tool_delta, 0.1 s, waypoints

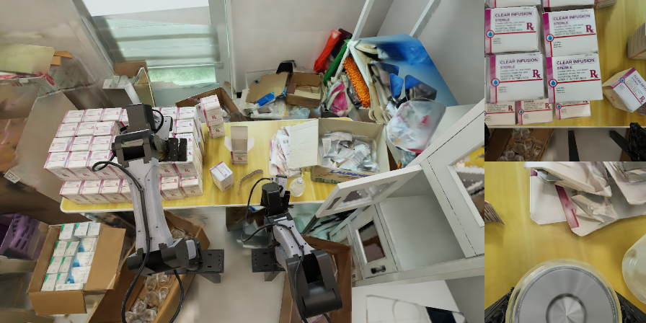R 113 919 394, 15 64 75, 98 -1 -19, 57. L -244 638 407, -2 87 50, 100 2 1, 94. Camera 960, -2 87 50, 100 2 0

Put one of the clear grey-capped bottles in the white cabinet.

R491501495501492497493 L500500500
